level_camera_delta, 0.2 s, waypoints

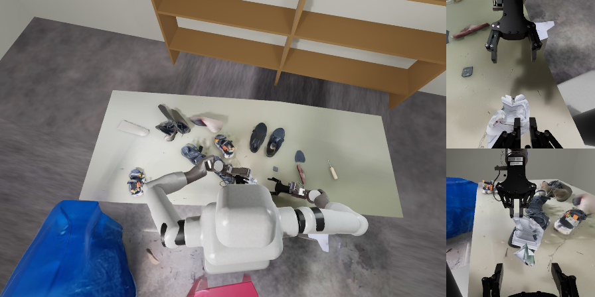R 252 1292 243, -94 21 28, 29 0 96, 69. L 121 1267 265, 71 67 -21, -28 0 -96, 12. Camera 1435, -1 94 35, 100 2 0

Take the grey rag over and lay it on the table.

R482504508500500500501 L500500500500500500488
